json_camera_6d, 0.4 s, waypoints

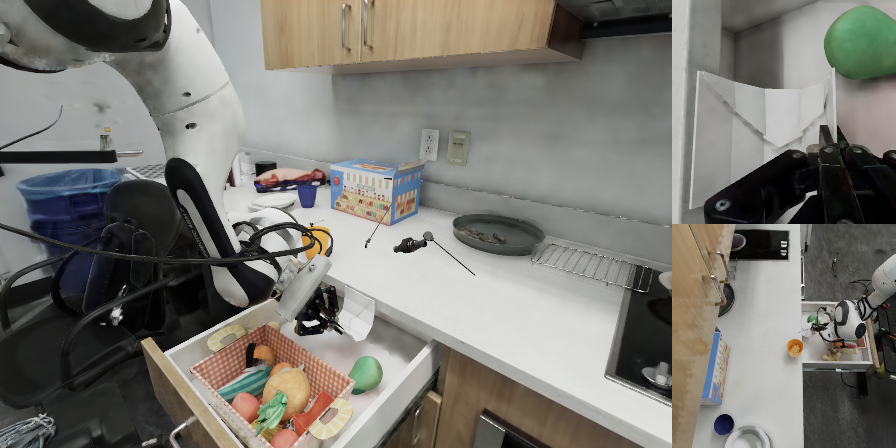R 4 234 737, 66 67 34, -57 74 -35, 3. Camera 616, 0 -93 -37
{"arm": {"position": [0.004, 0.234, 0.737], "rotation": [0.485, -0.037, -0.874, -0.574, 0.740, -0.350], "gripper": 0.003}}

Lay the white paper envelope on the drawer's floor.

{"arm": {"position": [0.020, 0.280, 0.772], "rotation": [0.515, -0.078, -0.854, -0.612, 0.664, -0.430], "gripper": 0.000}}
